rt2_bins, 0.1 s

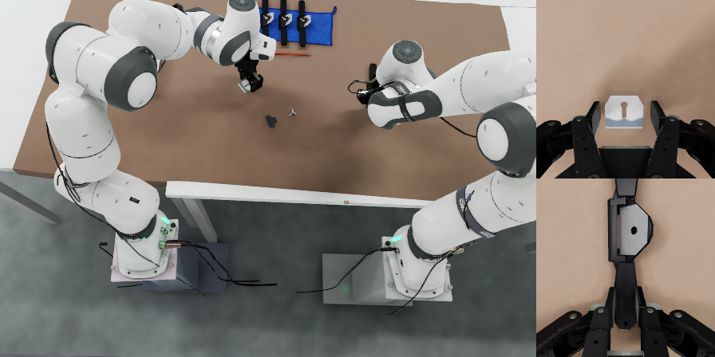R 425 -275 15, 19 -1 -98, -5 -100 0, 24. L 484 135 12, 0 -1 -100, -78 -63 0, 60. Camera -299 25 1114, 37 2 -93, 7 -100 1

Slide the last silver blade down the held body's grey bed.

0 128 128 128 128 128 128 255 128 128 128 128 128 128 81
